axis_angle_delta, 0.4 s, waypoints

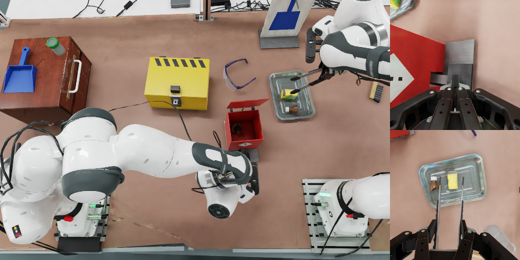R 460 -458 230, -2 -14 -99, 99 -17 0, 50. L 167 -161 26, 61 -38 -70, -78 -12 -62, 0. Camera -39 5 1038, 32 4 -95, -1 -100 -5

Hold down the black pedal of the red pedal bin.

right position: 0.2 -0.1 -0.4; rotation: -0.14 0.33 0.93 0.6; gripper: 4.9
left position: 0.0 0.3 -1.5; rotation: 0.58 0.76 0.28 1.1; gripper: 0.0
